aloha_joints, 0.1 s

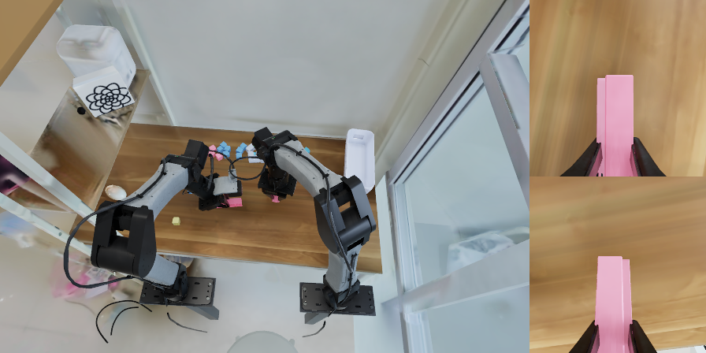R joints 32 105 84 -71 -3 45, 271 -47 104, -6 1 -100, -22 -98 1, 19. L joints -10 86 54 -51 27 70, 253 109 89, 4 -47 -88, -99 -14 3, 19. Camera -138 -39 943, 49 3 -87, 5 -100 -1
[-0.169, 1.496, 0.940, -0.886, 0.476, 1.226, 0.19, 0.566, 1.837, 1.458, -1.242, -0.046, 0.786, 0.19]

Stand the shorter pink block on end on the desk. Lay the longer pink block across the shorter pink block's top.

[-0.128, 1.583, 1.085, -0.954, 0.510, 1.338, 0.13, 0.492, 1.935, 1.600, -1.322, -0.190, 1.100, 0.14]
